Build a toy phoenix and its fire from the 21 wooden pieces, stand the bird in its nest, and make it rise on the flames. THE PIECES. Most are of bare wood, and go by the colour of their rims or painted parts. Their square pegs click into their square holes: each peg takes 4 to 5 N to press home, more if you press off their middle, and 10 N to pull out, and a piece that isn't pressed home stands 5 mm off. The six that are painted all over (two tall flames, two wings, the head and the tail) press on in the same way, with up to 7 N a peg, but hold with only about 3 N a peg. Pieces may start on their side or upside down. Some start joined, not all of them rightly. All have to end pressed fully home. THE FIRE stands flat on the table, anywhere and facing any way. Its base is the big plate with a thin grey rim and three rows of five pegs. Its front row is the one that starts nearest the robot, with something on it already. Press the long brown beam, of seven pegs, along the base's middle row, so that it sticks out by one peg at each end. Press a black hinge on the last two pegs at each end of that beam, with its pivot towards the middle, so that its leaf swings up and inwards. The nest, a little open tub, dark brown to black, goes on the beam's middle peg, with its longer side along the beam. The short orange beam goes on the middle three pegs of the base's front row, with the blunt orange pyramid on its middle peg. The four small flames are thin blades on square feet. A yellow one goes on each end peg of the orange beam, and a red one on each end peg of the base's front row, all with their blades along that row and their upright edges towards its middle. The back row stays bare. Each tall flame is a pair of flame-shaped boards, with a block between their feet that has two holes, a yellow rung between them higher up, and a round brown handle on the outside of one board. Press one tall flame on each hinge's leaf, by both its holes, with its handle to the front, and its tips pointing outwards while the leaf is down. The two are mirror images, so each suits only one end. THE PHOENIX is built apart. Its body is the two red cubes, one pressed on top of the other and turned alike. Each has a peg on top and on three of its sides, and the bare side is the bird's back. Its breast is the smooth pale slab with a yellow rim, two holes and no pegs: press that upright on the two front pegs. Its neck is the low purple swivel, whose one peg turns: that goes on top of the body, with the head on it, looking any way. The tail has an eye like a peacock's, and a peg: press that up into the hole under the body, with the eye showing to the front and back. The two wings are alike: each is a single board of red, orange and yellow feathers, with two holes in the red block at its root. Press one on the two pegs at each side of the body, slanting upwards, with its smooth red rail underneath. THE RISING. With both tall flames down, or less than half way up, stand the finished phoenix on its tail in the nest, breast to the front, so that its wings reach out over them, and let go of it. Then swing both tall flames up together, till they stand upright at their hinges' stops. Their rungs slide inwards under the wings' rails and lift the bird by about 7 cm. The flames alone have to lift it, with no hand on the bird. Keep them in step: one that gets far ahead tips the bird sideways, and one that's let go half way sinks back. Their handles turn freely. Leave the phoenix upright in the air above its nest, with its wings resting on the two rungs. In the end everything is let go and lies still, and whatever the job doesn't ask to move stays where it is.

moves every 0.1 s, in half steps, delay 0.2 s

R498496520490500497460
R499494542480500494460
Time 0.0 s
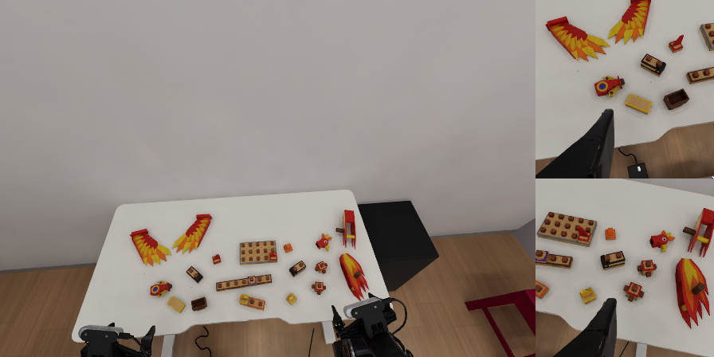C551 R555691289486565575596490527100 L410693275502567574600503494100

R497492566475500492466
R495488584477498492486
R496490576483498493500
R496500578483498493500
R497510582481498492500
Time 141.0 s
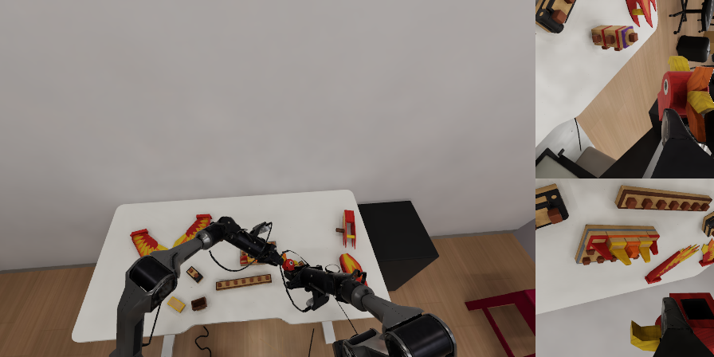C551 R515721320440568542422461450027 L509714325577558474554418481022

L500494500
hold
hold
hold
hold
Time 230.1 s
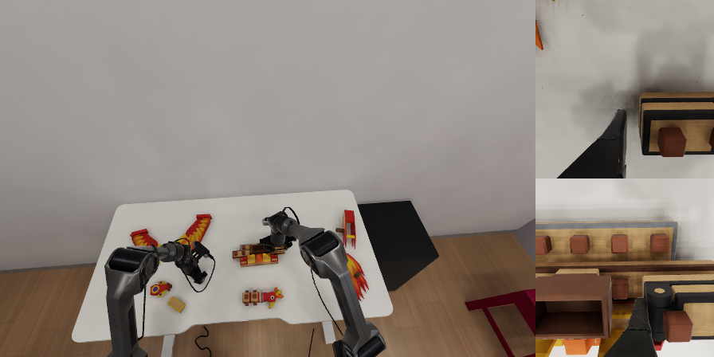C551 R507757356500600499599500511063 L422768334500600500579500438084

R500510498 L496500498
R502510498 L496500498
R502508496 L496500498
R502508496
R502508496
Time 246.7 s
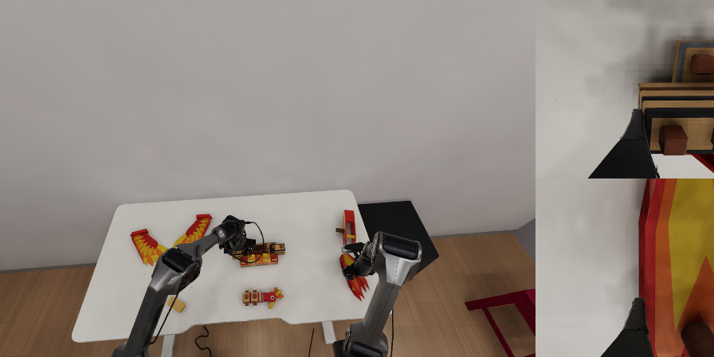C551 R585764331500600500598500520065 L467759354500600500600500510063

R498478498 L500502500500500500516
R498456496 L500500500500500500516
R471450506506498500490 L500498500500500500513
R445454514512496499490 L504488504
R441466515512496499490 L504484506
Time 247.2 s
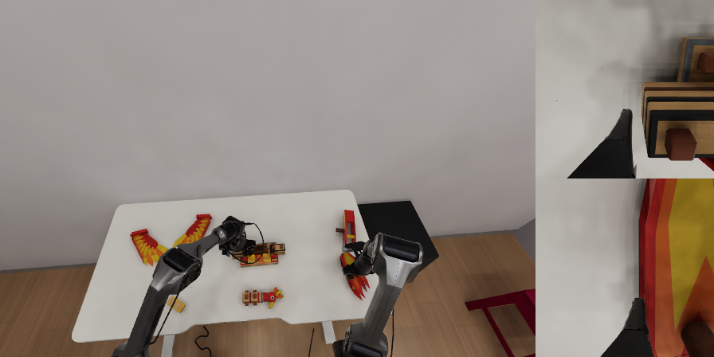C551 R584760332500600502598499520065 L466761353499600498600501510078

R432472517514498501490 L504470506
R430474524520500502490 L504456506
R422474528522500502490 L503444508
R442480523518502501490 L505446508
R440480521518504501490 L506436506504502494500
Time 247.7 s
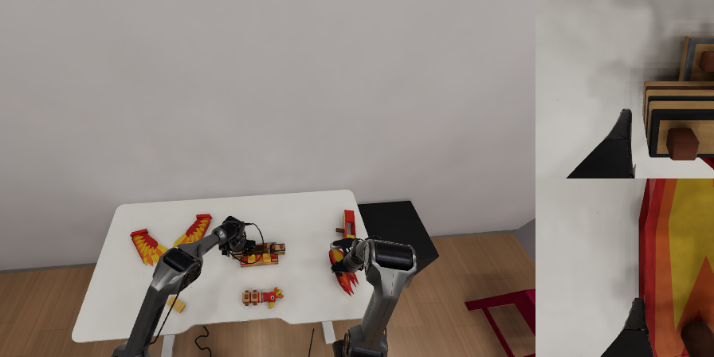C551 R569755334500599510597498525065 L466760353499600498600502510078

R434478519520504504490 L504426502505506492500
R422474520522504506490 L504416500505508490500
R443478515518502505490 L500432498503508492500
R441478513517504507490 L497444492499512490500
R431478513519504510490 L495450486497518486500
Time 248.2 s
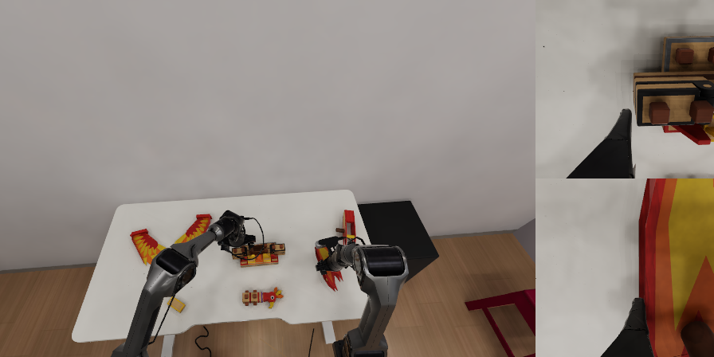C551 R555752337498598521597497524065 L468749354502600501600497507078

R419474514523504512490 L495448484495522482500
R439478511517504509490 L497456488497516486500
R439476509517506513490 L497456490499518484500
R429474506519508516490 L497456488499518484500
R417472505520508520490 L499452486500524480500
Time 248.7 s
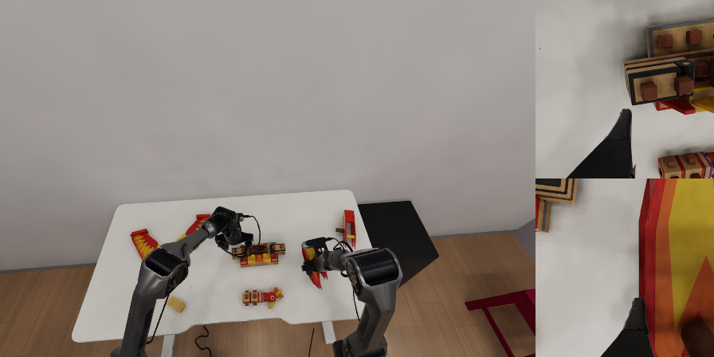C551 R543750337492595530597500523065 L467743352511599497599489496078

R437476507517508517490 L501458490499518484500
R437476505517508519490 L501460490501518484500
R430472502518508522490 L501458488501518482500
R416470499520508526490 L501454486502522480500
R438474503515506519490 L501460490503518484500
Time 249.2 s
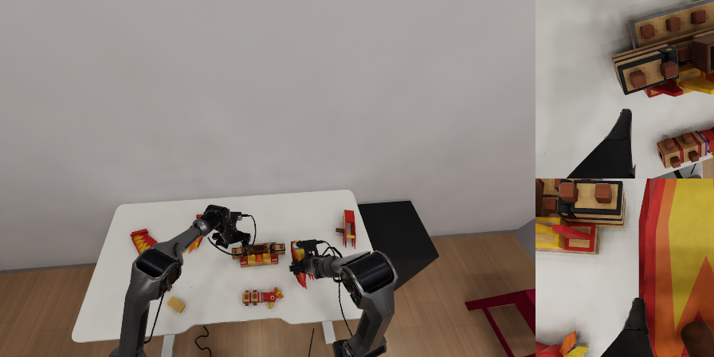C551 R528747336484590540598509519065 L468738350521598494596478484078

R438472503514510523490 L501460490503518482500
R430470498514512527490 L501458488506520480500
R424468498514512531490 L503454488506522478500
R418466495513514535490 L505448490508524475500
R418468493511516537490 L507446491510526473500
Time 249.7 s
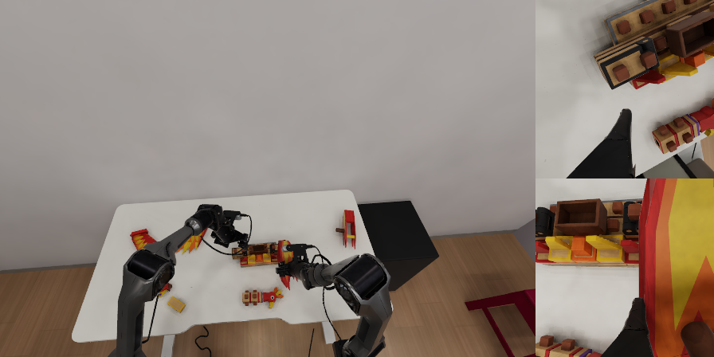C551 R514743335473583548596523515065 L468733348531595492590468471078

R432474495510512531490 L505452490510522477500
R432476495507516535490 L507450491512524475500
R424474496507516539490 L507446491514526471500
R442478497506514531490 L507454493512520477500
R440476501503516534490 L509452493514522475500
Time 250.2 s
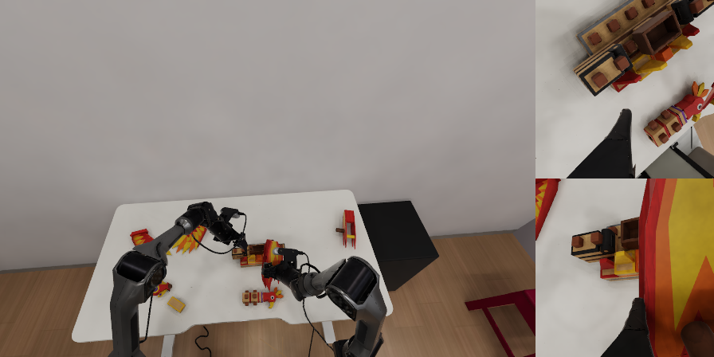C551 R499739332460573555590543509065 L470727348545589492578456455078

R433472505505516537490 L509452493516522475500
R441474507505512533490 L509456493516520479500
R445474512503514532490 L513462493516520479500
R449478512504514530490 L517468493514518479500
R451480512504514530490 L517470493512518481500
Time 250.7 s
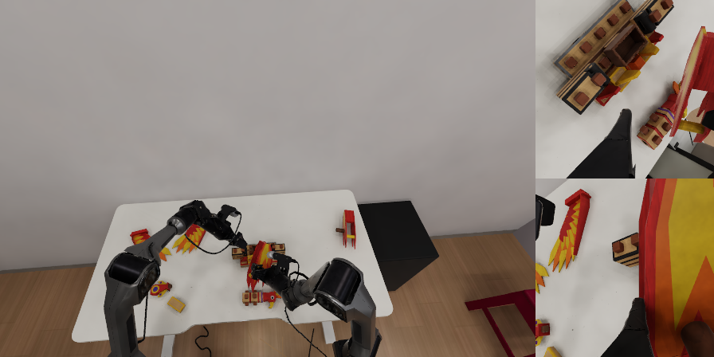C551 R489738330452565559581559500065 L471722348556583492565451442078

R459480511504510524490 L515474493509514485500
R467480513502510522490 L513484493507510489500
R469482516502508520490 L513492493505506492500
R471484516503508518490 L513498493502504496500
R473486514505508518490 L512502495
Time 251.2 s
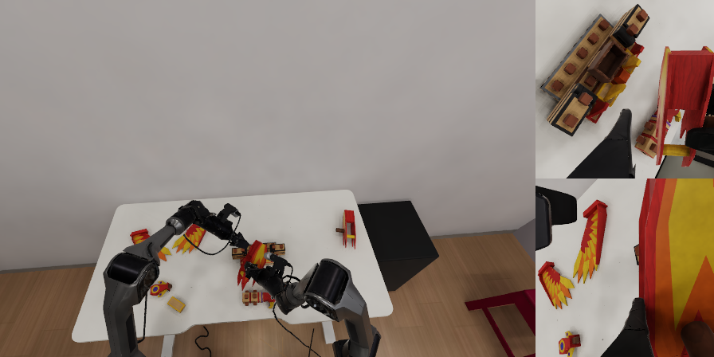C551 R483737331449559563572569494065 L474720347562578492556449434078

R473486514505508518490 L516504495
R473486514505508518490 L518502495
R477484514503506514490 L514498495
R481482511503504510490 L510494495
R485482509503502508490 L506492494
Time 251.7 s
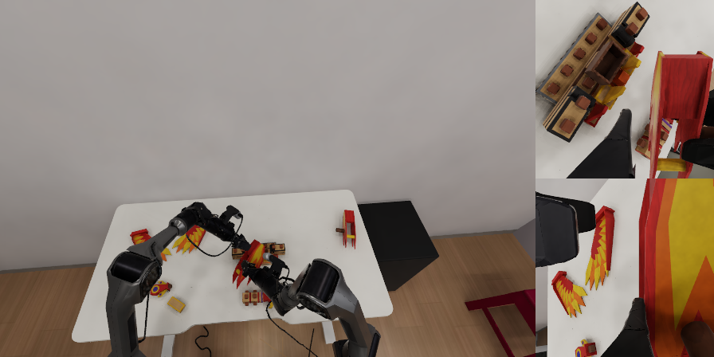C551 R480738332448555565566575490065 L476722347561578491555449434078

R487484509506500506490 L506490494
R487484509506500506490 L506490494
R489484509506500504490 L506488496
R489486507 L504488498
R494492504 L504488498
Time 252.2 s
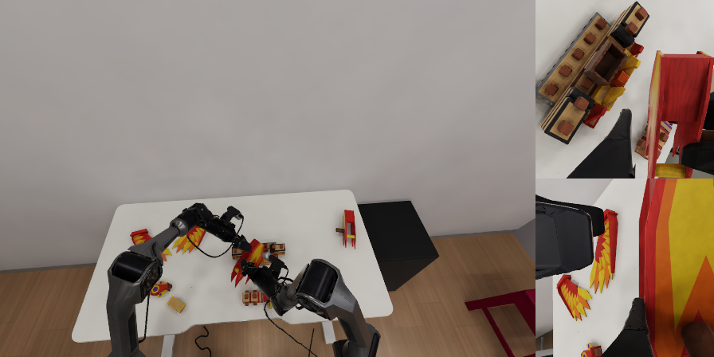C551 R479737333447553566564576490065 L476723346562578491555449434078

R496494502 L502490500
L500494500
hold
hold
hold
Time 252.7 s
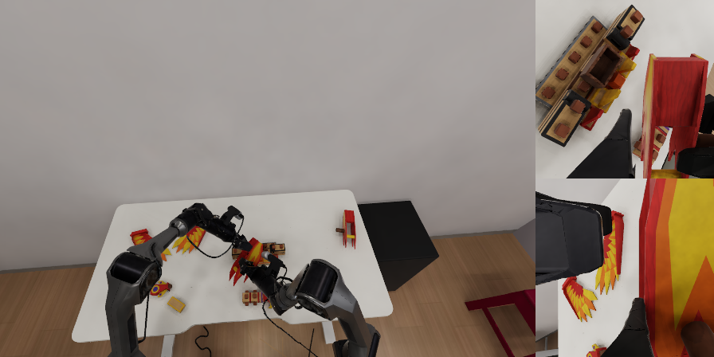C551 R478736333447552567563577491065 L477722346562578491554449433078

hold
L510514499498500498484
L518524499498500496484
L522528498498500496492
L520532496
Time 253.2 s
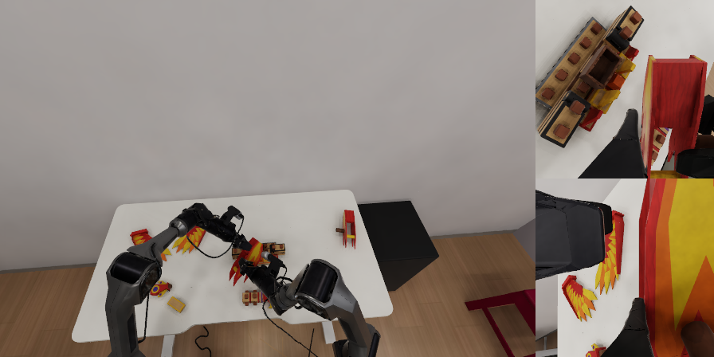C551 R478736333447552567564577491065 L478722346564577492554448433062

L516530495
L514528495
L514526495
L510520495
L508520495
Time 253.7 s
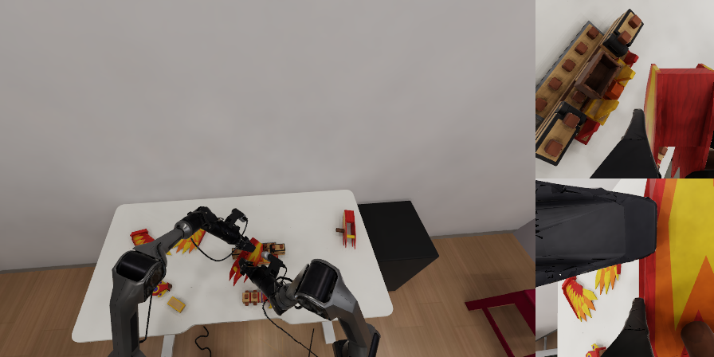C551 R478736333447552567564577491065 L481726346564576492553448433062

L510522497
L510522497
L506518496
L504514496
L502512498
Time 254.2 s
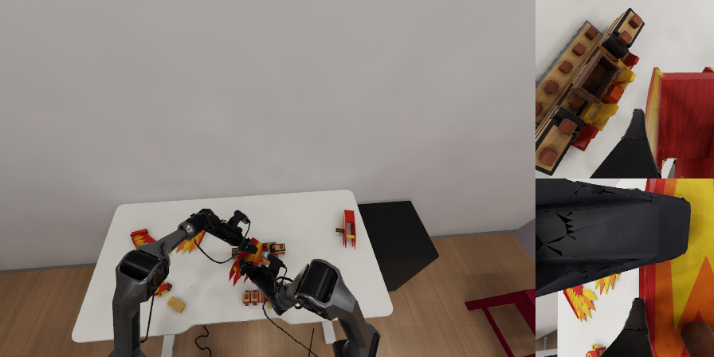C551 R478736333447552567564577491065 L483728346564576492553448433062

L502512496
L500510496
L500510496
L500508498
L500506498
hold
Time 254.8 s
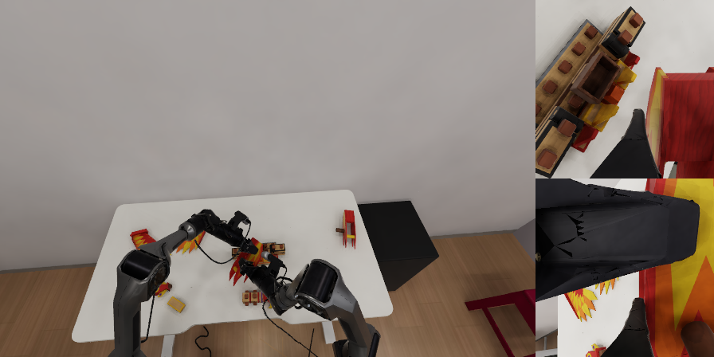C551 R478736333447552567564577491065 L483729345564576492553448434062

hold
hold
L500500500500500500460
L500500500500500500460
L500500500500500500460
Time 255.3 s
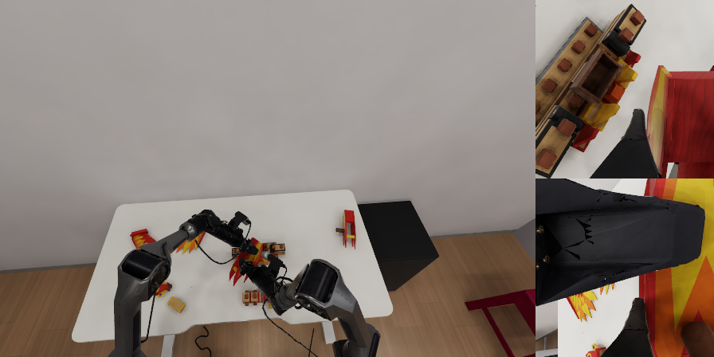C551 R478736333447552567564577491065 L483730345564576491553447434047

L500500500500500502460
L500500500500500500460
L500500500500498500460
hold
hold
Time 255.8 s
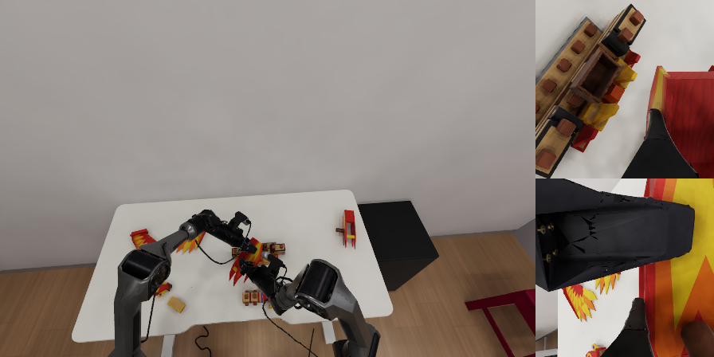C551 R478736333447552567564577491065 L483730345564576491553447434041

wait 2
R502504500498502500514 L500498498
R502506500498502500514
R504506500498502498511 L500496498498500498490
R504508498 L500492500
R516498481 L500492500
R527486466 L500492500
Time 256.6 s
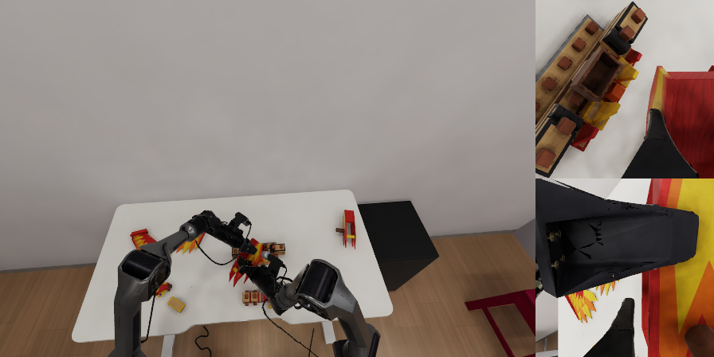C551 R478736333447552567563577490078 L483730345564576492554448434041

R538474449 L498492500
R547466442498498498500 L498492500
R542468447500496498500 L498494502
R544466451500492498500 L498494504
R546458454500486498500 L498496504
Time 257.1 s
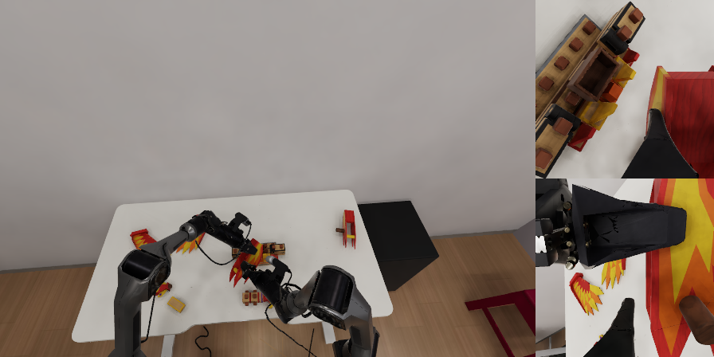C551 R483728325446551567562578491078 L483730344564576491554447435041

R548452450500482496500 L498496504
R535476461498486494500 L500496504
R537484493500484480500 L502496502
R545482520503482466500
R540488521503484468500
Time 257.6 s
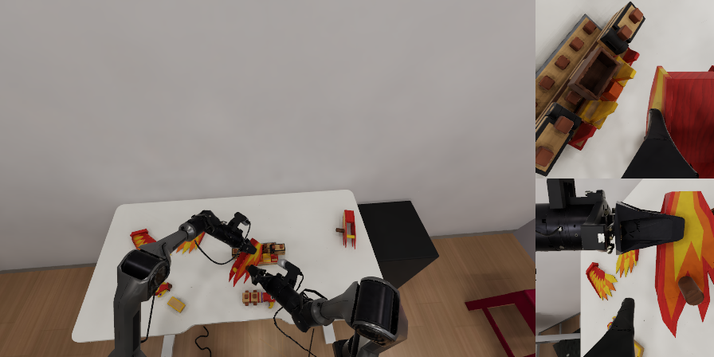C551 R490717319440548564561579498078 L483730345565576491554446435041

R533494537503486468500
R530498555501490468500
R532496571501492464500
R522502548500494474500
R526506546498494476500
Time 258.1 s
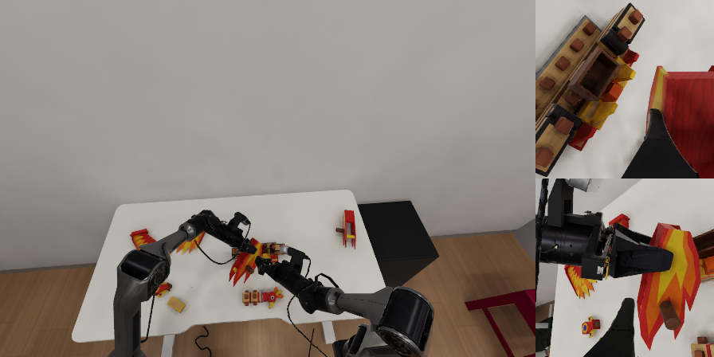C551 R497712329446558561576565504078 L483729345565576491554447435041

R536506555496498476500
R543506570496498470500
R532512551496498476500
R536516547494498477500
R546518552492500477500
